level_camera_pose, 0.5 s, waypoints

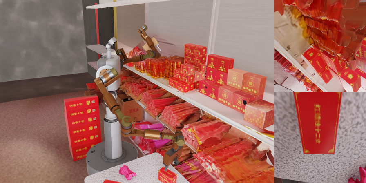R 228 978 1174, -12 98 12, -70 0 -71, 84. L 207 366 2228, 64 77 -3, 77 -64 -5, 84. Base. Camera 1127, 0 34 94, 100 0 0
R557745543488598512430500429084 L552592807564577497577436495084 B500500500

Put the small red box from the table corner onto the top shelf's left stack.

R559751543488599512431501428084
